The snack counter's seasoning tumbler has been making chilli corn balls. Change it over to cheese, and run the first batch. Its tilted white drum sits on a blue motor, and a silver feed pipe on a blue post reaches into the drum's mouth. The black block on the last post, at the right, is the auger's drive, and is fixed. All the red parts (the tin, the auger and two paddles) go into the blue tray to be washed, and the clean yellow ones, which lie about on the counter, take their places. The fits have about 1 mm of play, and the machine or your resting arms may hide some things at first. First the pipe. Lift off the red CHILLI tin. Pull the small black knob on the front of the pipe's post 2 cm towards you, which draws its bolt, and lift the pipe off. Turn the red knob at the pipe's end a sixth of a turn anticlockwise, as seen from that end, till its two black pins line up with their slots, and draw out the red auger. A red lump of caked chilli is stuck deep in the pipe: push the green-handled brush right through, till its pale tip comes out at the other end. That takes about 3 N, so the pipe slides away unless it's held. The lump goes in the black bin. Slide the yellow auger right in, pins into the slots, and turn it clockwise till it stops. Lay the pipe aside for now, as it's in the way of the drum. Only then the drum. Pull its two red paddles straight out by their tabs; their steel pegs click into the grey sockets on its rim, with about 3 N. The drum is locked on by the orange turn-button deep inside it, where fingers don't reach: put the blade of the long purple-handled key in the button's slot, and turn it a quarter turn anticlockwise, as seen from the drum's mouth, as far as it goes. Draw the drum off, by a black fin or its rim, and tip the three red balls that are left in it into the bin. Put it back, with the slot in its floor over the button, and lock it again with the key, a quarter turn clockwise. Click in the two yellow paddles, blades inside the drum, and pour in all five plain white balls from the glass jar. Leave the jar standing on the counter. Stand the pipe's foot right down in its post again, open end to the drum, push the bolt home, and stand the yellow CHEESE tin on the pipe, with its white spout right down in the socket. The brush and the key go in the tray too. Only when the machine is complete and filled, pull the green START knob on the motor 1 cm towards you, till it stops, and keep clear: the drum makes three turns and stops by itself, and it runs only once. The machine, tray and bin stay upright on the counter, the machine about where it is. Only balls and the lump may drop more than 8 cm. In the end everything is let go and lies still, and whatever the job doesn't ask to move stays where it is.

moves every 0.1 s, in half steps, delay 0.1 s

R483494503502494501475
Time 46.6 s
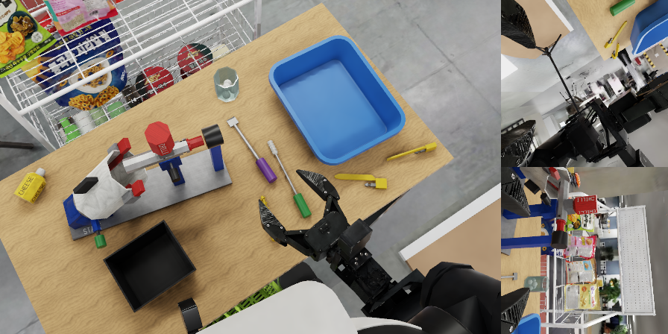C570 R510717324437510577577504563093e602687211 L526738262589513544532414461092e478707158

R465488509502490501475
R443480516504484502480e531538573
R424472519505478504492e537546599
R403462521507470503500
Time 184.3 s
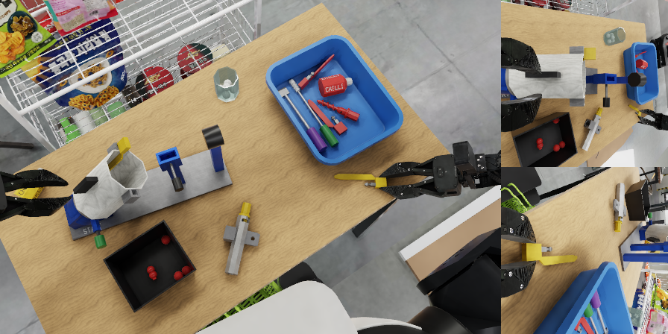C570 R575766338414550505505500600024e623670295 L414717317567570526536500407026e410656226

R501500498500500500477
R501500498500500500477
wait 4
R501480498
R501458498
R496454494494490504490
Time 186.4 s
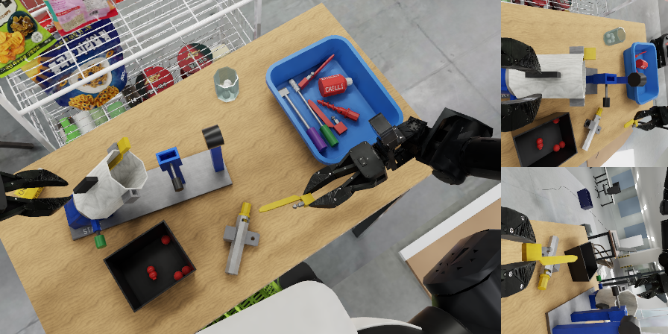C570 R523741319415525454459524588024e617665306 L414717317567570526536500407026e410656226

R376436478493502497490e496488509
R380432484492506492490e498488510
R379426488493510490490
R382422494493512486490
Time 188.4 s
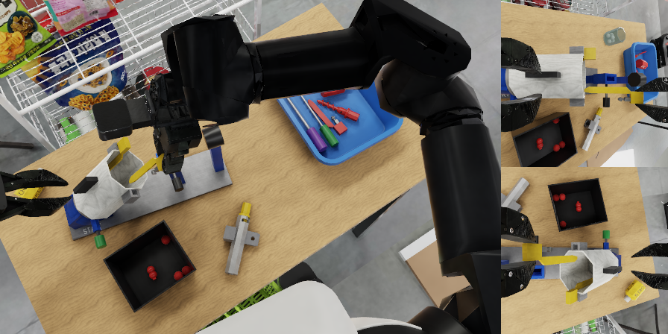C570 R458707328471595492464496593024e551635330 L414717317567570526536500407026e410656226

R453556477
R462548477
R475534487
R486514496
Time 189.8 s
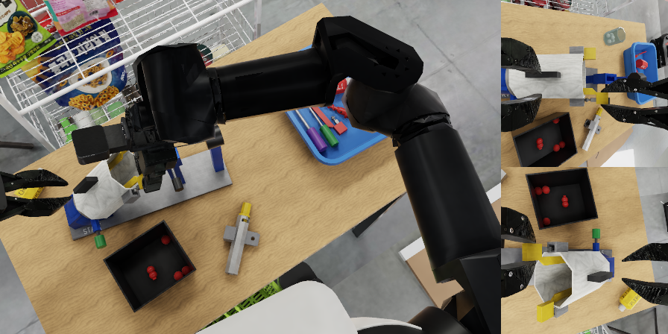C570 R448719323471595491464498593024e540639327 L414717317567570526536500407026e410656226

R487516494
R485516495
R487516494
R487516494e485496494
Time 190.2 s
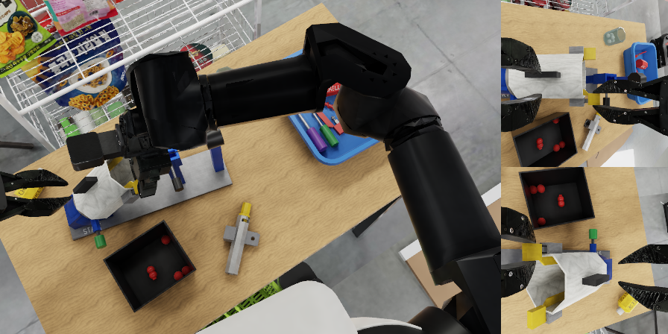C570 R445722321471595491464498593024e538641326 L414717317567570526536500407026e410656226

R493510497e491494496
R497502503
R499504502
R499504502
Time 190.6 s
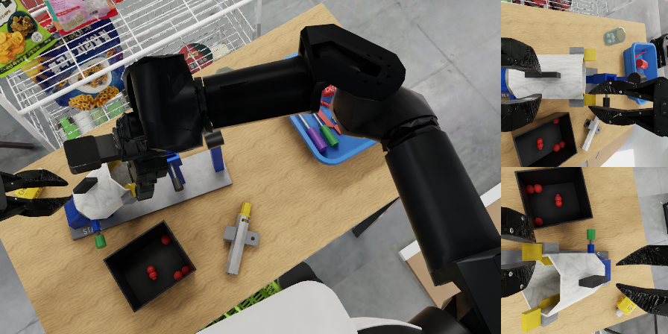C570 R444723321471595491464498593024e536640325 L414717317567570526536500407026e410656226

R499504502
R499504502
R499504502
R499504502
R499504502
R499504502
R499504502
R499504502
R499504502
R499504502500500500514
R499504502500500500511
R499504502500500500509
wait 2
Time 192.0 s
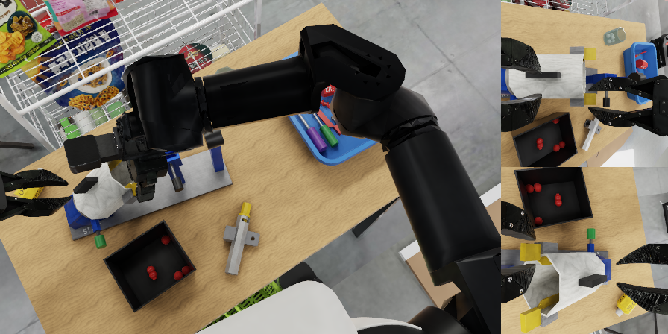C570 R444724321471595491464498593033e536640325 L414717317567570526536500407026e410656226

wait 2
R505480502
R514456504
R519440517493508510540
R521438527487516518540
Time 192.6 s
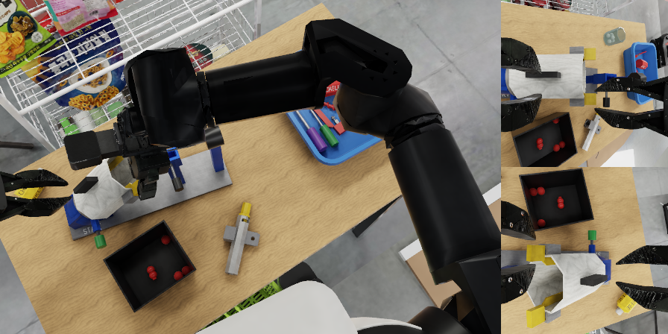C570 R446717322468594489465499594043e541639327 L414717317567570526536500407026e410656226

R525462546486526522537
R522480549486530522519
R536494571483542523509
R542492589480550526500
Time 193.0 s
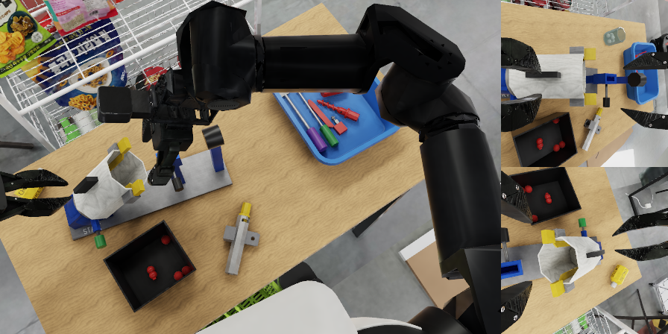C570 R451712331453588489484504599079e556642330 L414717317567570526536500407026e410656226

R555498608479558523500
R559498614479562523500
R568504618480564520500
R573510616481564518500
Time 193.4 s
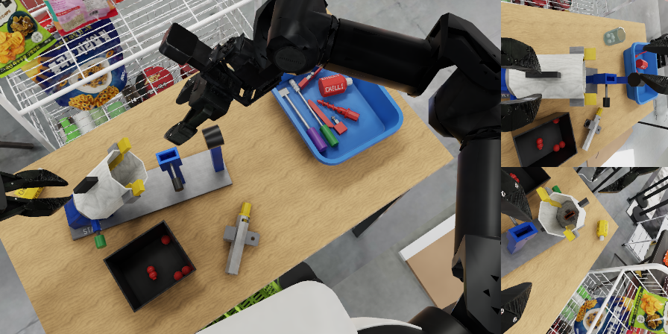C570 R462711354436577501525519595081e577651330 L414717317567570526536500407026e410656226

R575522601485560513500e575536474
R578534589490556509500e565536472
R567550567498548505500
R561564555506544501500
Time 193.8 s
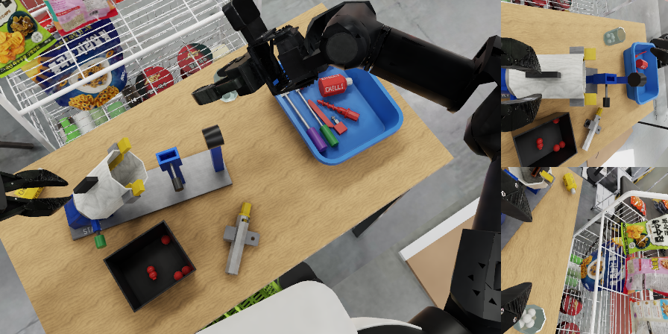C570 R479717378435571527563530572081e592659324 L414717317567570526536500407026e410656226

R548592534515544496500
R542610528521546492500
R526622511526538492500
R514618513531534494500
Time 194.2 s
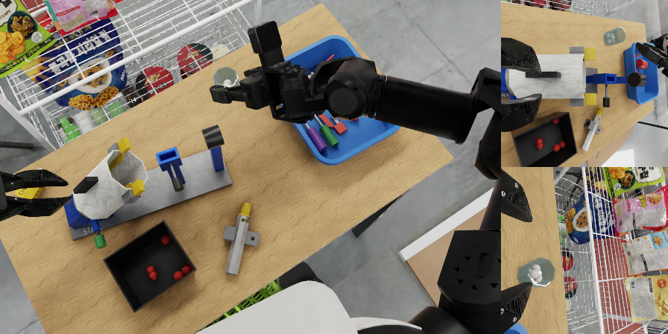C570 R487736387452565559584516551081e594670318 L414717317567570526536500407026e410656226

R505596513531524494500e456590461
R502580514527518492500e451578463
R504546521522514495500
R502530514516508494500
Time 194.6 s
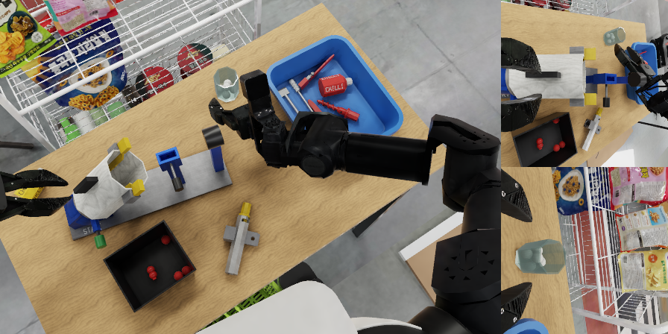C570 R487751390463553576591504541081e587684312 L414717317567570526536500407026e410656226

R504514511509504495500
R502508501
R503500503
hold
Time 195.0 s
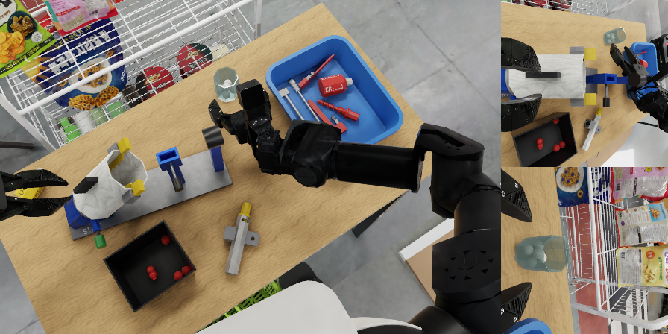C570 R487754391466550580592500539081e583687311 L414717317567570526536500407026e410656226

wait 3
R496506514500504500500
R490516526500510500500
R487520538500510500500
R489522545502506501500
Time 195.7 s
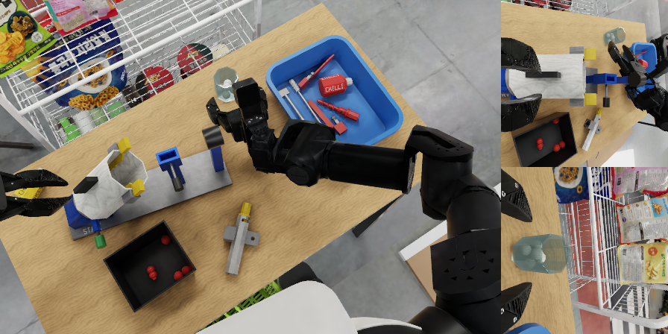C570 R486756394469550581593500536081e579688311 L414717317567570526536500407026e410656226

R495516541
R497514531
R498506519500502500460
R501500507500502500460
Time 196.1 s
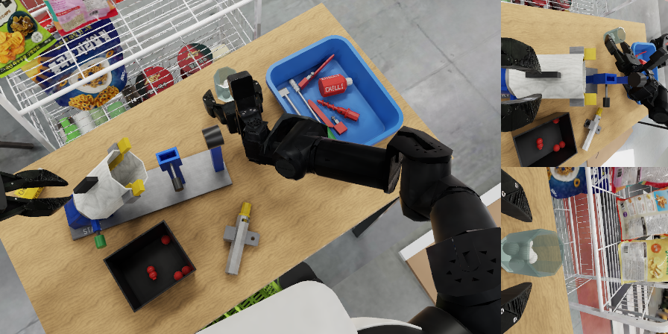C570 R484760401471550582594500534074e571690311 L414717317567570526536500407026e410656226

R501498503500500500460
R499498502500500500460
R499498502500500500460
R499498502500500500460
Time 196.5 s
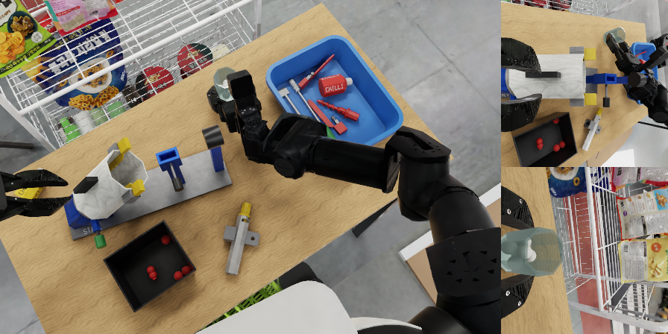C570 R484760401471550582594500534056e571689311 L414717317567570526536500407026e410656226

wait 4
R500478500
R500456500
R494440499502482496490
R486440492502462490490
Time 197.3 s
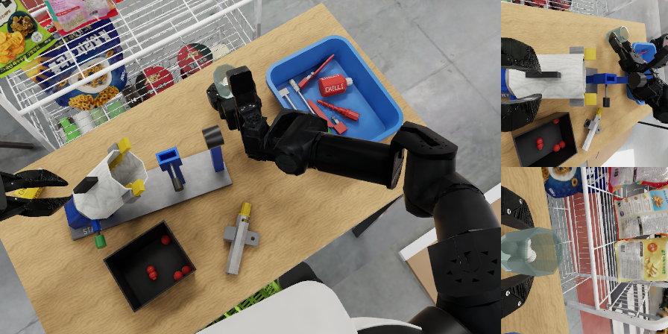C570 R484755401469551580593499537056e574687313 L414717317567570526536500407026e410656226

R480448480505448483490
R466454468507438479490
R461456461510436478490
R459452460514438478490
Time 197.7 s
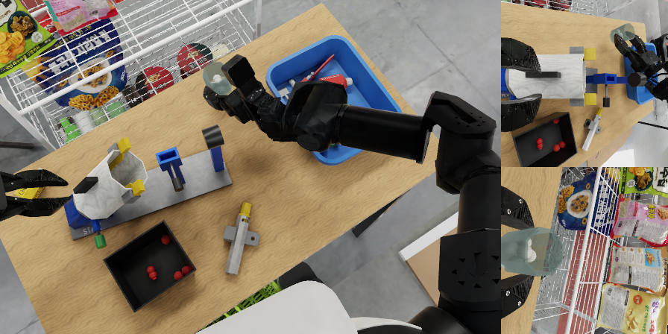C570 R478745395446554565570486570056e584676319 L414717317567570526536500407026e410656226

R454450456517438477490
R451448452518436479490
R446442450522436481490e496468514
R446442450525438483490e490474513
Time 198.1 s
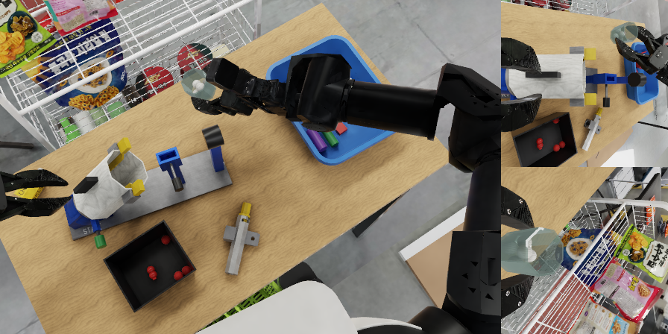C570 R468735385429558541527468591056e585666324 L414717317567570526536500407026e410656226

R436434443528438486490
R428426440532436488490
R423424433533438490490
R420424434535442496490
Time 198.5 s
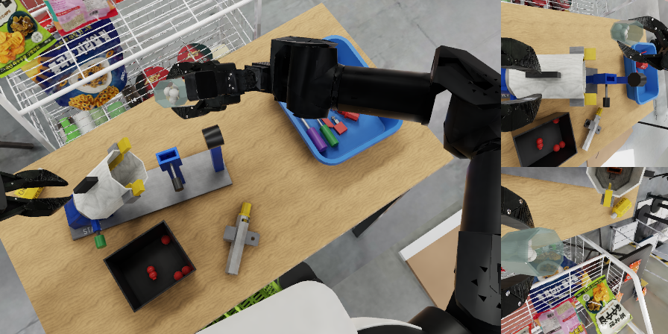C570 R452720370422560515475446580056e580659327 L414717317567570526536500407026e410656226

R424434435533454499490
R429444438533464499490
R439460440528474501490e471502502
R448470444523484503490e478508499
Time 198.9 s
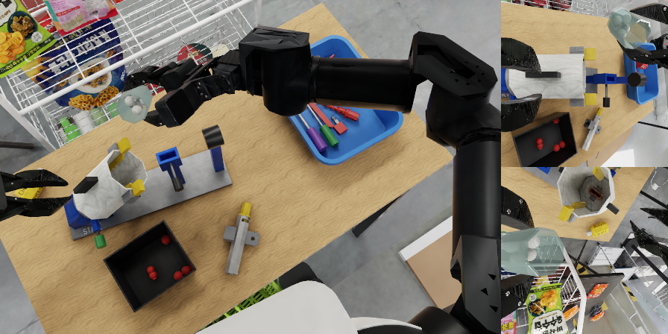C570 R437708357419558507455430555056e573655329 L414717317567570526536500407026e410656226

R473492457514494502490
R485500465513500501490
R495504482506502501490
R497502488
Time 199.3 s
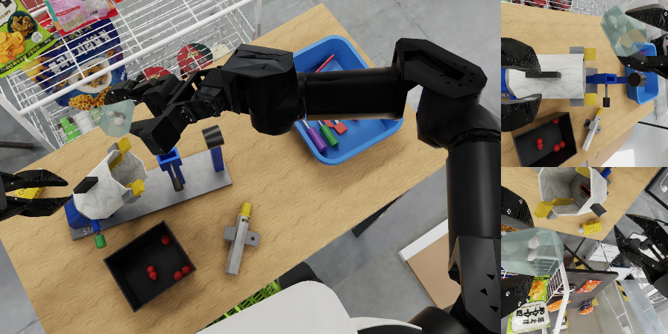C570 R433707351418556511455425548056e570656329 L414717317567570526536500407026e410656226

hold
hold
R502504496514500502490
R502504495530500502490
R505512485539500502490
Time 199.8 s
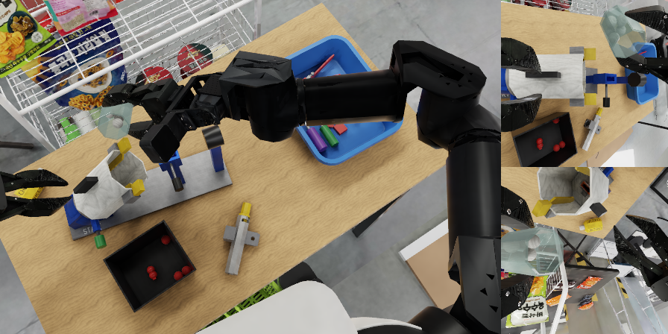C570 R433708351417554517456420540056e570657329 L414717317567570526536500407026e410656226

R503510484542500503490
R503510479544498504490
R501512478545498502490
R502512475543500502490
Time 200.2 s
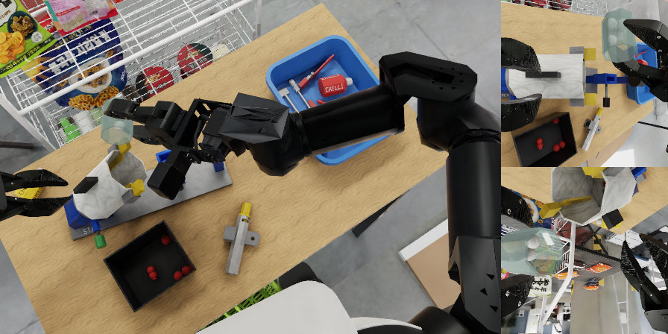C570 R433708350416544532459410514056e570658329 L414717317567570526536500407026e410656226

R502506477544500504490
R502502477544498504490
R503502479543498502490
R503500484534500502490e480522491
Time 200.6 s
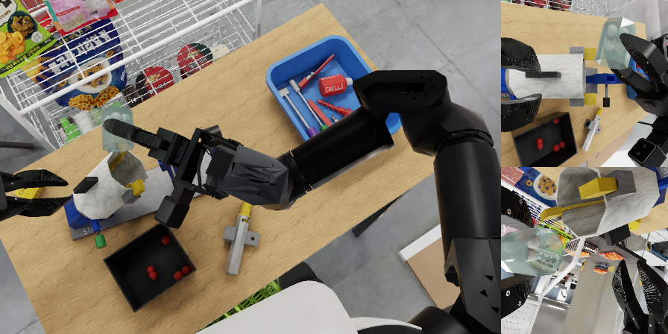C570 R434708346415528545462409484056e565661328 L414717317567570526536500407026e410656226

R502500490523500502490e486520492
R503506497511500500490
hold
hold
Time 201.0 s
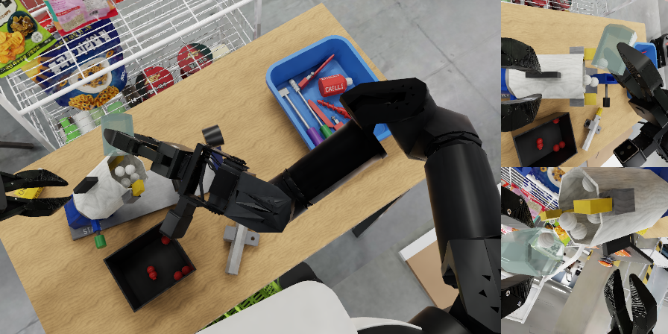C570 R434708344415521548462412471056e562664327 L414717317567570526536500407026e410656226

hold
hold
hold
hold
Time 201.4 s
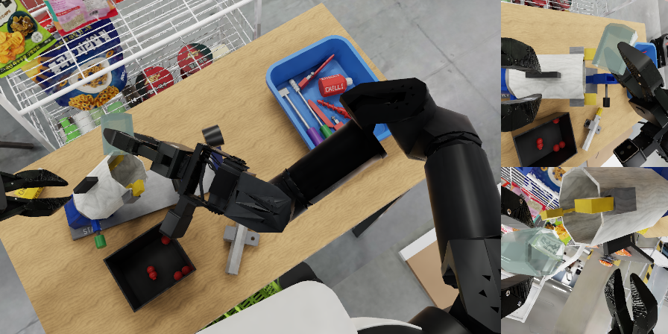C570 R434708344415520548463412471056e562664327 L414717317567570526536500407026e410656226

hold
hold
hold
hold
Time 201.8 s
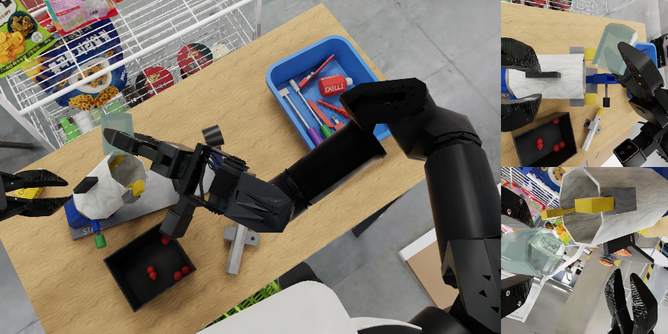C570 R434708344415520548463412470056e563664327 L414717317567570526536500407026e410656226

R500496504484500497490
R500492511469500497490
R497470521457502498490
R497466521446502498490
R508466527459506504490
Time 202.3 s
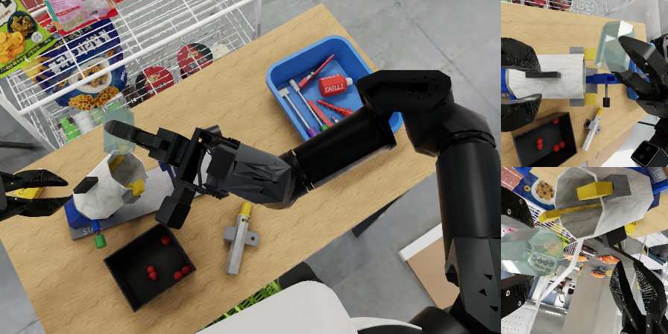C570 R434707346416538538458409500056e569661328 L414717317567570526536500407026e410656226

R520472535474510508490
R544494535472516509490
R559494539468520512490
R573486558460528517490
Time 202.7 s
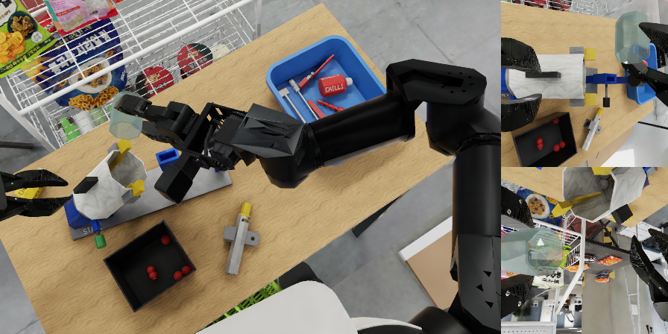C570 R440704353417541539465409521056e576660327 L414717317567570526536500407026e410656226

R580478571452532520490e573516478
R577482578453534523490e565518476
R573496578455534524490
R565528570457534523490
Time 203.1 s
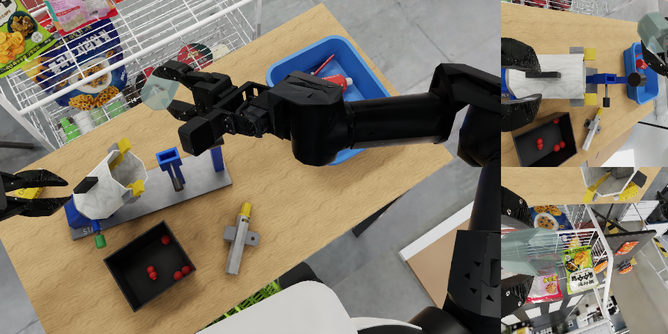C570 R456702367421543544487419557056e589663324 L414717317567570526536500407026e410656226

R561546569457534523490
R558582552452536525490
R556594551453540527490
R550614535450540528490
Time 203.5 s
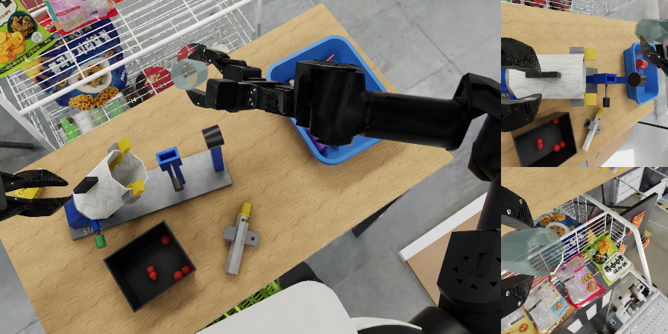C570 R468714380425544549518442580056e595669319 L414717317567570526536500407026e410656226

R544618528452540529490e498574455
R540620522455538528490e489576451
R537618516457538527490
R529598513466532522490
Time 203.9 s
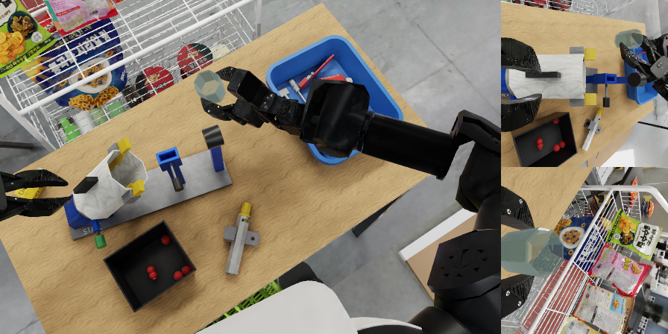C570 R476738385430547554550478584056e594682311 L414717317567570526536500407026e410656226

R521580507473526521490
R514560508483518514490
R508550506490510507490
R502534505497504503490
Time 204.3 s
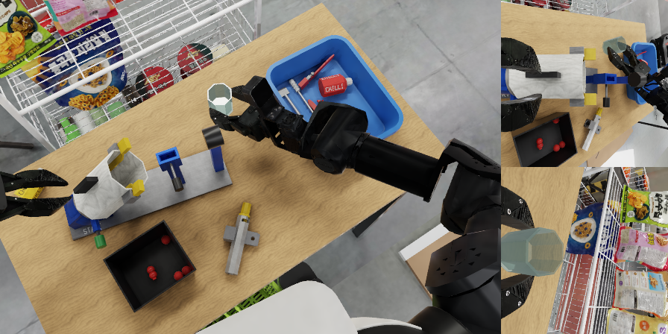C570 R480756386434549557565499576056e589691304 L414717317567570526536500407026e410656226

R501530503
R499516502
hold
hold
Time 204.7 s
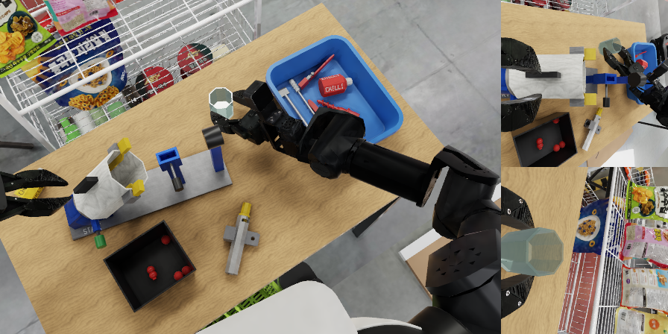C570 R480760386434549557565499576056e587693303 L414717317567570526536500407026e409656226

hold
R498498499501500503524 L512484499502494496518
R498498499501500503524 L523470497504488491518
R512490488500500500521 L541448492508482482513
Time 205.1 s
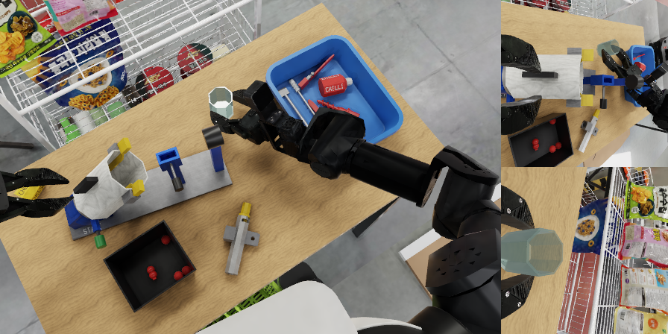C570 R480760387434548557565499576064e588693303 L416716318567568529539500408035e408655222

R528482477500500500509 L557436490511476474505
R538472469 L573442482513476471500
R541468461 L586454479512476468500
R532474466 L592484475504476471500
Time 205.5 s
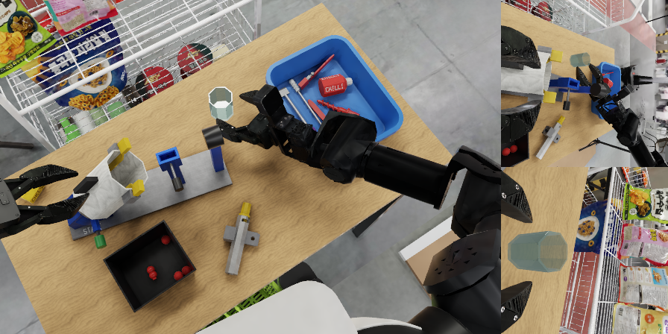C570 R487755381434548558566499576079e596690302 L430702316572549549557498418043e402655202

R524482476 L594506472500478476500
R510488487 L600536468490480483500
R503494497 L601558464480478485500
L607574462471480491500e509528475
